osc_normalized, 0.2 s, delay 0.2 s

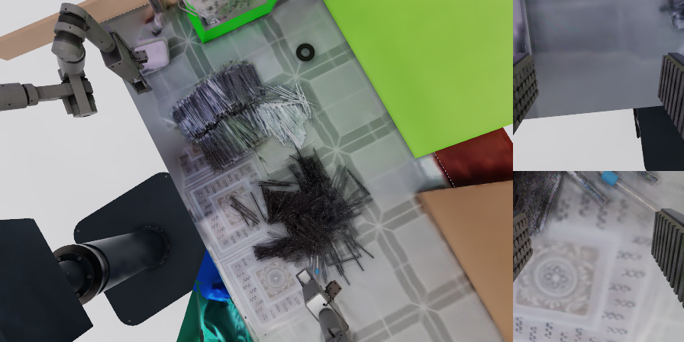R 479 -365 123, 8 6 -99, 13 -99 -5, 60. L 386 367 121, 6 -4 -100, -18 -98 3, 61. Camera 466 -110 1049, 5 9 -99, 84 -54 -1

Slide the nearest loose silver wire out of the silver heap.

[0.026, 0.059, 0.007, 0.020, -0.025, 0.037, -0.54, 0.003, -0.079, 0.009, -0.006, -0.017, -0.061, -0.53]
